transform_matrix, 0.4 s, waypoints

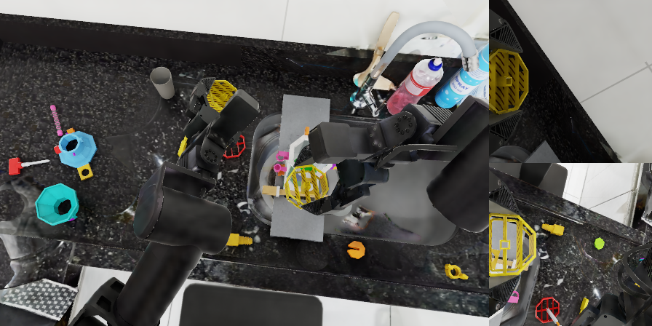R 333 -39 248, -13 48 -87, 97 25 -1, 71. L 526 131 202, 85 -6 -52, -34 -82 -47, 71. Camera 160 48 884, 31 4 -95, 12 -99 0
right matrix: -0.216 0.968 -0.130 0.333 0.843 0.252 0.476 -0.039 0.493 -0.007 -0.870 0.248; gripper: 0.071
left matrix: 0.394 -0.340 0.854 0.526 -0.575 -0.816 -0.060 0.131 0.717 -0.467 -0.517 0.202; gripper: 0.071

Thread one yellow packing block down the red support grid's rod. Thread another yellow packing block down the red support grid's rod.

right matrix: -0.223 0.966 -0.128 0.335 0.840 0.257 0.477 -0.039 0.494 -0.001 -0.869 0.250; gripper: 0.055
left matrix: 0.396 -0.105 0.912 0.512 -0.326 -0.945 0.033 0.128 0.858 -0.310 -0.409 0.196; gripper: 0.055
